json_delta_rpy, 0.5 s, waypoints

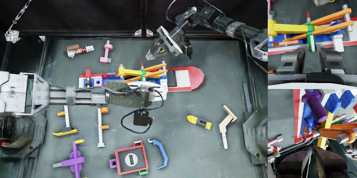R 273 -22 110, -49 69 -53, -86 -28 43, 0. L 171 -4 90, 49 -1 -87, -3 -100 -1, 19. Camera -127 -7 849, 35 5 -94, 3 -100 -4

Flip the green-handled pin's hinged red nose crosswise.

{"right": {"position": {"x": -7.5, "y": 12.6, "z": -10.2}, "rotation": {"roll": 1.5, "pitch": 1.5, "yaw": -0.5}}, "left": {"grip": 0.12}}
